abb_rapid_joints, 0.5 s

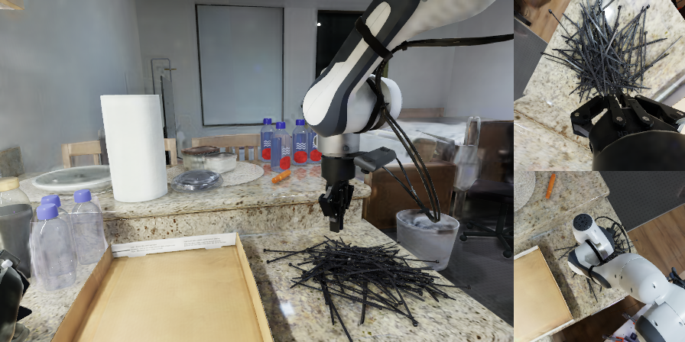R joints -1 3 -3 -134 -1 136 -27, 503 -34 104, -3 -1 -100, -42 91 0, 14. Camera 1 412 399, 87 -42 -25, -44 -90 -1
MoveAbsJ [-0.7,2.6,-2.8,-133.8,-0.8,136.2,-26.7], vmax, fine, tool0;
g_MoveTo 14.1;

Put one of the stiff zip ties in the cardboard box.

MoveAbsJ [-2.0,3.8,-3.5,-136.2,0.1,141.5,-36.8], vmax, fine, tool0;
g_MoveTo 13.9;
